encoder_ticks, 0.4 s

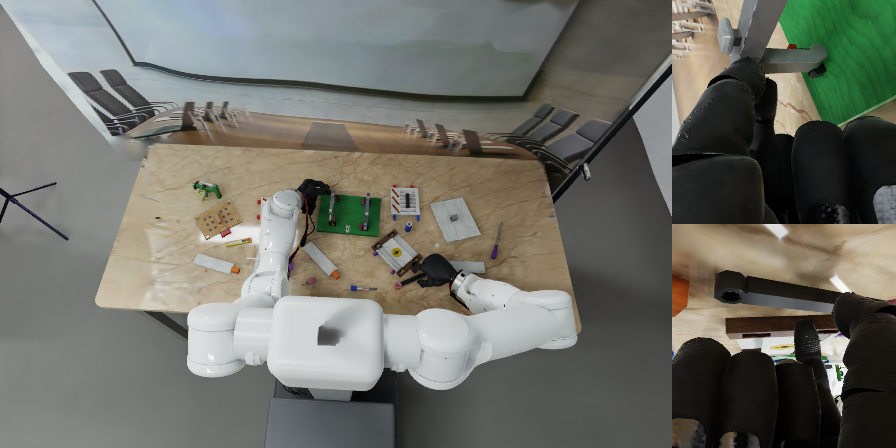R joints -35 -21 -30 -81 -32 -16 -53, 329 -269 21, -18 70 -69, -93 -34 -11, 23, tips 9 -130 187, 11 -162 188, -3 -130 114, 11 -124 105, 25 -126 96. L joints 57 -99 -99 -49 36 16 -26, 626 36 87, 27 -96 -3, 62 19 -76, 0, tips 0 152 192, -7 147 178, -25 138 99, -4 131 97, 12 130 94. Camera -166 -34 1308, 47 3 -88, 5 -100 -1
1655,1805,1701,1132,1688,1864,1449,23,9,-130,187,11,-162,188,-3,-130,114,11,-124,105,25,-126,96,2702,926,920,1489,2456,2228,1753,0,0,152,192,-7,147,178,-25,138,99,-4,131,97,12,130,94

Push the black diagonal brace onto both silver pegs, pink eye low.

1642,1782,1698,1146,1693,1874,1443,15,10,-130,186,12,-160,186,-3,-130,114,11,-124,105,25,-127,96,2702,926,920,1489,2456,2228,1753,0,-1,152,192,-7,147,178,-25,138,99,-4,131,97,12,130,94
